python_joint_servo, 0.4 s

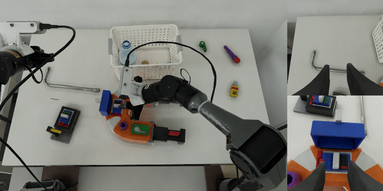R joints 39 102 -71 50 40 -80, 278 63 136, 10 67 -74, 99 -11 4, 27. L joints 2 76 -80 -5 58 3, 359 298 306, 66 -1 -75, 0 -100 1, 21. Camera 2 5 856, 39 -1 -92, -1 -100 1
right.servo_j([0.679, 1.786, -1.237, 0.870, 0.691, -1.403])
right.gripper.move(0.027)
left.servo_j([0.044, 1.324, -1.403, -0.089, 1.006, 0.051])
left.gripper.move(0.021)

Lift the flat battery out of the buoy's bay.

right.servo_j([0.667, 1.802, -1.229, 0.889, 0.707, -1.409])
right.gripper.move(0.028)
left.gripper.move(0.022)
